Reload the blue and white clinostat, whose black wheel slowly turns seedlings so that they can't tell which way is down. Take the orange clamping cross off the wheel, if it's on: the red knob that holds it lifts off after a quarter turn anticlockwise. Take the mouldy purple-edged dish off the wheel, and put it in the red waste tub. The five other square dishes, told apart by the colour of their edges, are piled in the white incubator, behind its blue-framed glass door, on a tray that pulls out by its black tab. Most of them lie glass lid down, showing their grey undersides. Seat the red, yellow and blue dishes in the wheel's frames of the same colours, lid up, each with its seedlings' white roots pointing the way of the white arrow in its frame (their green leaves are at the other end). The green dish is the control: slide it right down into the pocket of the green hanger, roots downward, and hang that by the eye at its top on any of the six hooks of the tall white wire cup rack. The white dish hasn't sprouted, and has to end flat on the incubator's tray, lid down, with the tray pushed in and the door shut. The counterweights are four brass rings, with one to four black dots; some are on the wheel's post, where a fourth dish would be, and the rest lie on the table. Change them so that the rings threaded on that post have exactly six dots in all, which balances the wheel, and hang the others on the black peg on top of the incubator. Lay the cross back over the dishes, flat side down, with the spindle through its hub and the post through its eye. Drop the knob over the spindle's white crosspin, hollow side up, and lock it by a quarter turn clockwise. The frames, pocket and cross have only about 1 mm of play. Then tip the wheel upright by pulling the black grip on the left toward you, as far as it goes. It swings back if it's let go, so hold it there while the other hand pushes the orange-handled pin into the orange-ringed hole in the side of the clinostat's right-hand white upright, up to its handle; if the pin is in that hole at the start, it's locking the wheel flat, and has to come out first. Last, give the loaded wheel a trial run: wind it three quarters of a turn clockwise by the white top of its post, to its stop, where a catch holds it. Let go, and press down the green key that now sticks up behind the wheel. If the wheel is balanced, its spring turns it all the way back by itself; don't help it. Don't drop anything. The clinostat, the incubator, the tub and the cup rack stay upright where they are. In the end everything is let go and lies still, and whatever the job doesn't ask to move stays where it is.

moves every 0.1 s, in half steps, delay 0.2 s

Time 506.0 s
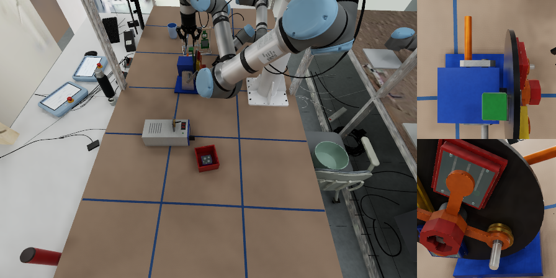C556 R505729555427559464489542590029 L472676532500600500600500493038

hold
L500504496
L500504496
L500504496
L500504496
L500504496
hold
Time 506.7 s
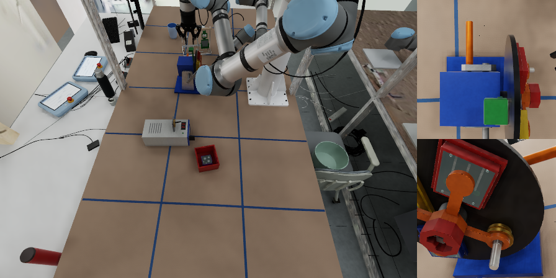C556 R505729555427559464489542590029 L471676533500600500600500493038

hold
hold
hold
hold
L502508510500500500461
L503516518500500500461
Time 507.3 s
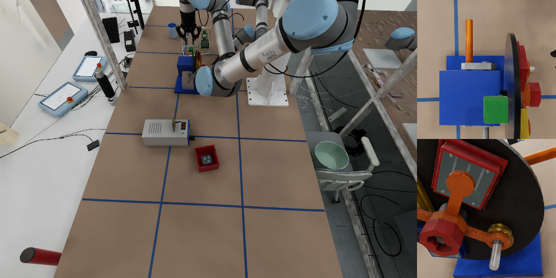C556 R505729555427559464489542590029 L471676533500600500600500493038

L503524526500500500461
L505530532
L505530534500502500477
L505530532500502500492
L505528528
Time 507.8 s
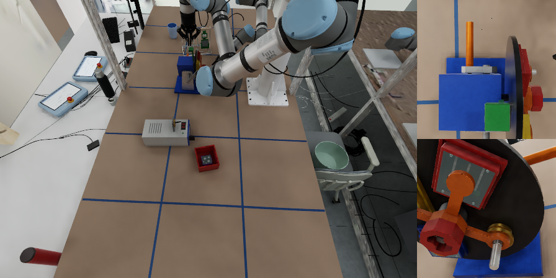C556 R505729555427559464489542590029 L471679535500600500600500493000

L505526526
L505524524
L505522524
L505520522
L505518522
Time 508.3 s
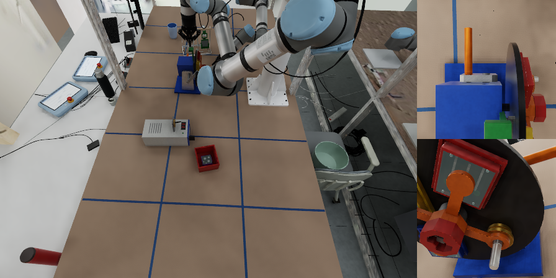C556 R505729555427559464489542590029 L472683538500600500600500493000

L505516520
L505512516
L505512512
L504512508
L504514506
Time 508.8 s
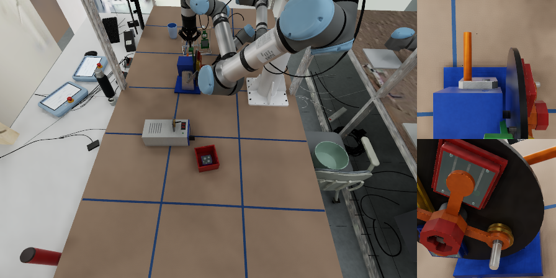C556 R505729555427559464489542590029 L472685541500600500600500493000

L504514504
L504516504
L504516502
L504516502
L504514502
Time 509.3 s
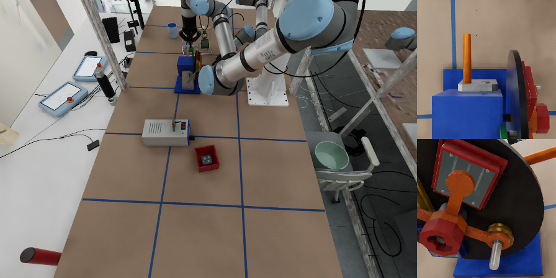C556 R505729555427559464489542590029 L472686541500600500600500492000

L502514500
L502512500
L502512500
L504512502
L504512502
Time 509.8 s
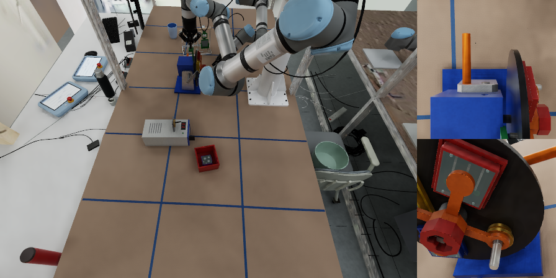C556 R505729555427559464489542590029 L472688541500600500600500492000

L504514502
L504514502
L502514500
L502512500
L502510500
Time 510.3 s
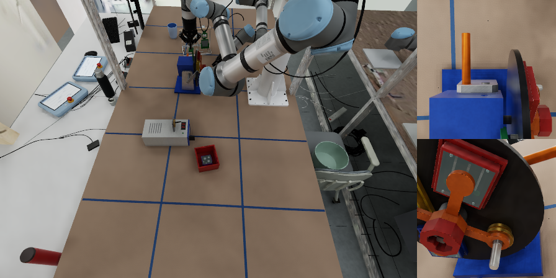C556 R505729555427559464489542590029 L472689542500600500600500492000

L504508500
L504508500
L504506500
L502504500
hold
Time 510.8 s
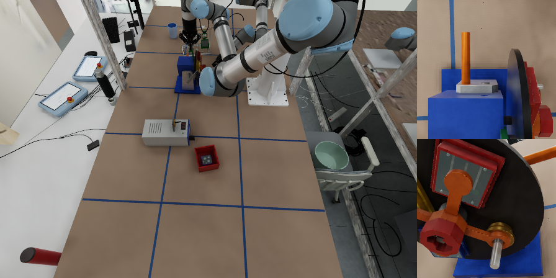C556 R505729555427559464489542590029 L472690541500600500600500492000

hold
hold
hold
hold
hold
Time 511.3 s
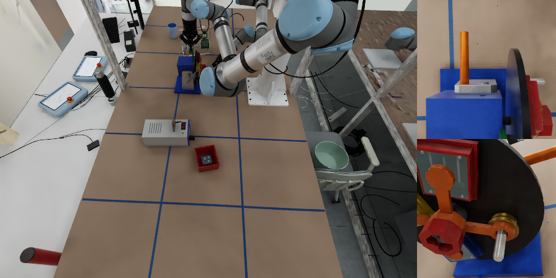C556 R505729555427559464489542590029 L472690541500600500600500492000

hold
hold
hold
hold
hold
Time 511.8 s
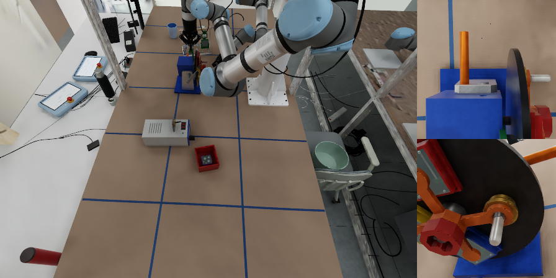C556 R505729555427559464489542590029 L472690541500600500600500492000

hold
hold
L500488500
L500476500
L500464500
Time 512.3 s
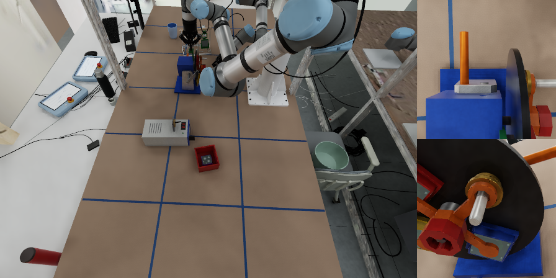C556 R505729555427559464489542590029 L472690541500600500600500492000

L500462502
L500458502502500500540
L500456502502500500540
L500452502502500500540
L500458502500500500540
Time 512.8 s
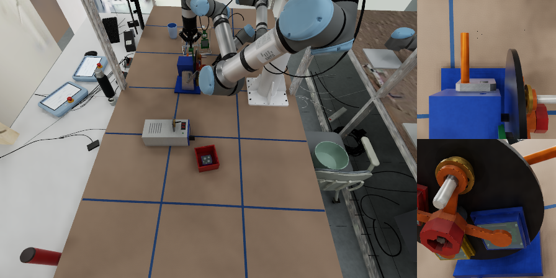C556 R505729555427559464489542590029 L472686541500600500600499492000

L500456502500500502540
L498454502500500502530
L498452502500500502520
L498456502500500500519
L500468502500500500505
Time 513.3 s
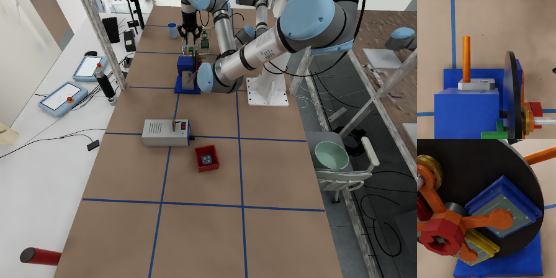C556 R505729555427559464489542590029 L472679541500600500600500493055

L500478502
L500486502
L500492500
L500494500
L500496500
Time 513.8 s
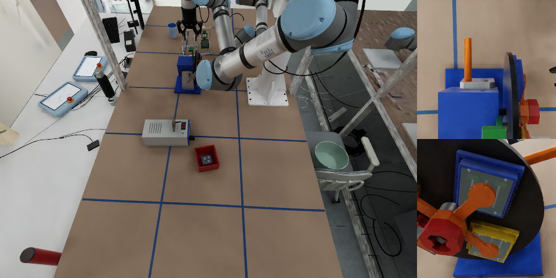C556 R505729555427559464489542590029 L472676541500600500600499493060

hold
hold
hold
hold
hold
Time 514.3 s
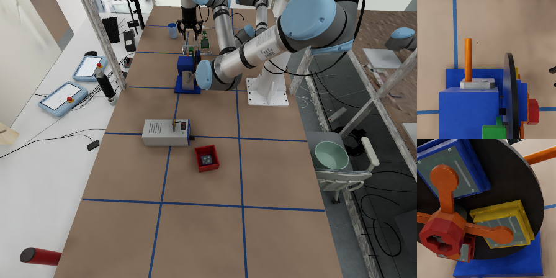C556 R505729555427559464489542590029 L472675541500600500600500493060

hold
hold
hold
hold
hold
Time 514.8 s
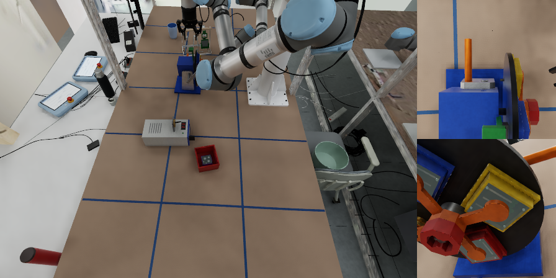C556 R505729555427559464489542590029 L472675541500600500600500493060

hold
hold
hold
hold
hold
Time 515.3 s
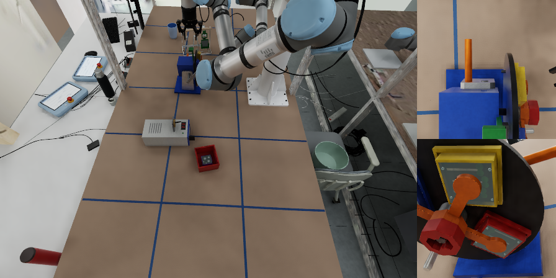C556 R505729555427559464489542590029 L472675542500600500600500493060

hold
hold
hold
hold
hold
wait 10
done
